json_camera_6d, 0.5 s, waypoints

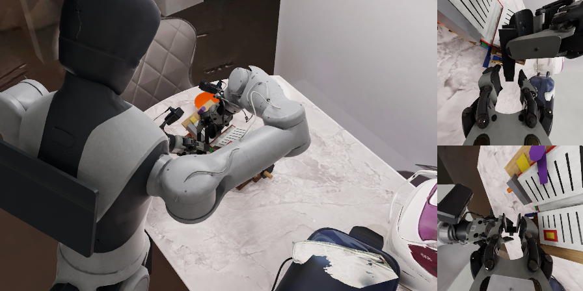R -46 -46 1722, -55 53 65, 82 17 55, 36. L -51 12 1704, 82 16 55, 57 -30 -76, 33. Camera 1398, 0 -69 -72
{"right": {"position": [-0.046, -0.046, 1.722], "rotation": [-0.179, -0.834, 0.522, 0.818, 0.169, 0.550], "gripper": 0.036}, "left": {"position": [-0.051, 0.012, 1.704], "rotation": [-0.043, -0.940, 0.337, 0.575, -0.299, -0.762], "gripper": 0.033}}

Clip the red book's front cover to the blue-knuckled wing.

{"right": {"position": [-0.046, -0.046, 1.722], "rotation": [-0.178, -0.834, 0.522, 0.818, 0.170, 0.550], "gripper": 0.000}, "left": {"position": [-0.049, 0.013, 1.705], "rotation": [-0.042, -0.940, 0.338, 0.575, -0.299, -0.762], "gripper": 0.000}}
